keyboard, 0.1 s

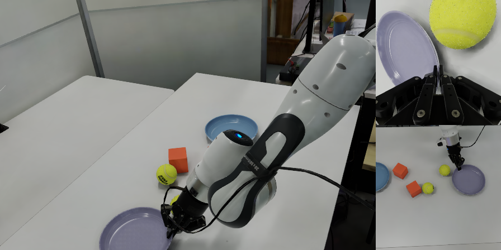R -112 734 602, -53 85 -3, 84 53 5, 6. Camera 760, -5 55 84, 100 9 0

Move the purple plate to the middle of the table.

> r1 s1 x6
